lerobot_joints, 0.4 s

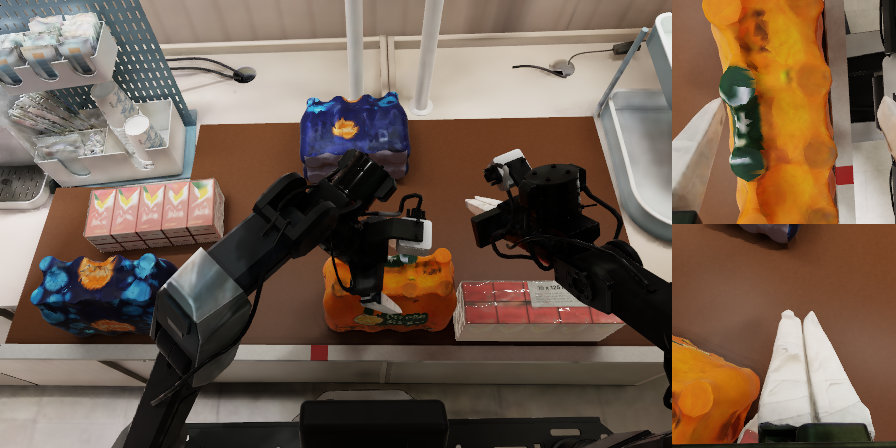R joints 19 94 -56 2 4 -2, 371 -181 229, 71 34 -62, 41 -91 -4, 0. L joints -46 130 -127 66 -28 45, 259 -49 220, -7 -53 -85, -99 12 1, 98. Camera -23 3 908, 47 4 -88, -1 -100 -6
{"right_j1.pos": 19.2, "right_j2.pos": 94.1, "right_j3.pos": -56.4, "right_j4.pos": 1.9, "right_j5.pos": 4.4, "right_j6.pos": -2.1, "right_grip.pos": 0, "left_j1.pos": -45.7, "left_j2.pos": 129.9, "left_j3.pos": -127.2, "left_j4.pos": 65.6, "left_j5.pos": -27.8, "left_j6.pos": 44.9, "left_grip.pos": 100}

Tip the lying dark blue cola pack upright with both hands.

{"right_j1.pos": 14.8, "right_j2.pos": 105.8, "right_j3.pos": -59.5, "right_j4.pos": -11.3, "right_j5.pos": 12.3, "right_j6.pos": -4.4, "right_grip.pos": 0, "left_j1.pos": -34.0, "left_j2.pos": 122.4, "left_j3.pos": -108.3, "left_j4.pos": 42.3, "left_j5.pos": -28.1, "left_j6.pos": 37.1, "left_grip.pos": 100}
